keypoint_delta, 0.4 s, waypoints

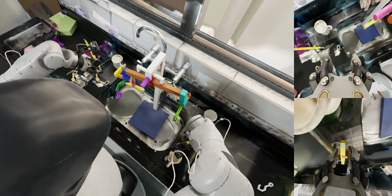R 227 909 190, 2 100 -2, -50 3 87, 31. L -258 728 547, 58 77 28, 44 0 -90, 42. Camera 931, 0 89 45, 100 0 0

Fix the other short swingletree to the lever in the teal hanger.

R500507499497500505502500497 L500500500502500496498500504
